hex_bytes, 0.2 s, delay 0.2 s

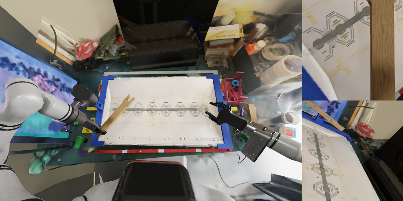R 230 542 156, -64 43 63, 32 -60 74, 40. L -267 573 73, 15 98 -14, 77 -21 -60, 32. Camera 750, -6 94 35, 100 6 0

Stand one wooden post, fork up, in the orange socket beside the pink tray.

8937918DD81499C58761FA8191283F7A777B9EEFFF
